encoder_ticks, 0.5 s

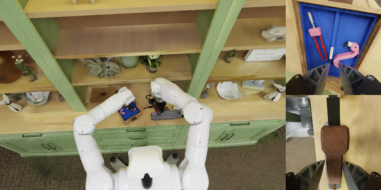R joints 27 -74 -50 -69 52 33 67, 507 -154 137, 0 -11 -99, 100 -2 0, 35. L joints -9 -66 22 -74 6 0 -69, 577 127 106, 31 11 -94, -59 80 -10, 18. Camera -85 4 1265, 54 -2 -84, -7 -100 -2
2358,1205,1480,1258,2637,2418,2805,35,1943,1296,2303,1201,2116,2052,1265,18

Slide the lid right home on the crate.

2419,1237,1496,1210,2657,2453,2803,35,1960,1415,2256,1145,2062,2207,1328,58
